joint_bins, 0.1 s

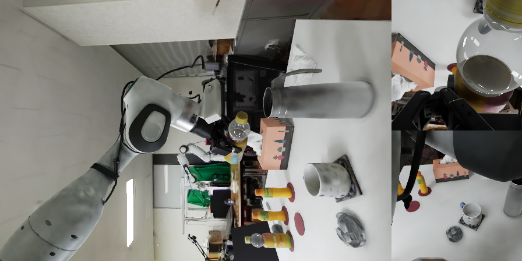R joints -58 32 27 -97 24 109 -118, 570 -239 299, 14 60 -79, -96 27 4, 61. Camera 102 -614 386, 81 58 7, 5 6 -100

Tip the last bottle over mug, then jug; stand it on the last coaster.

126 133 129 135 129 122 126 63
